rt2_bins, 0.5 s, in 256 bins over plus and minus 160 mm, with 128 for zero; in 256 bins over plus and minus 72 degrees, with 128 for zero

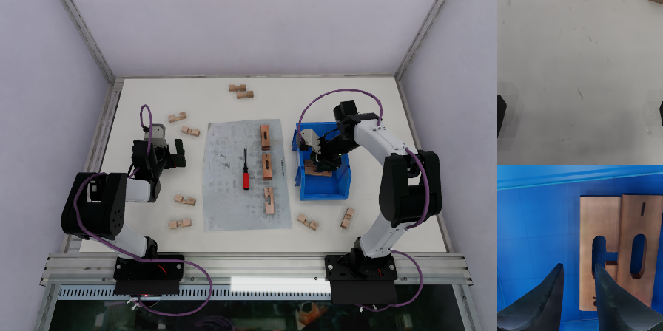R 302 -205 67, 2 54 -84, 100 -8 -3, 17. L 379 286 47, 92 -6 -38, -5 -100 4, 87. Camera -173 1 948, 48 2 -88, 1 -100 -2

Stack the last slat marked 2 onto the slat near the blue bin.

0 130 129 116 129 124 128 204 128 128 128 128 128 128 1
